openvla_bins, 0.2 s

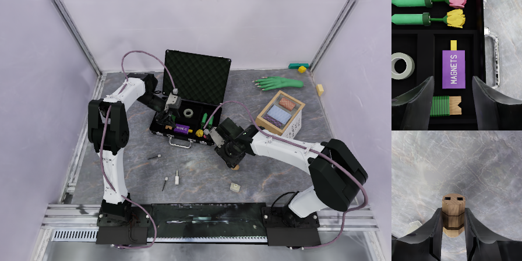R 139 125 860, -19 31 93, 67 -65 36, 26. L -84 -45 921, 80 46 39, -25 84 -49, 47. Camera 859, -3 -49 -87

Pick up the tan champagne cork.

116 129 130 127 129 129 0 128 128 128 128 128 128 129
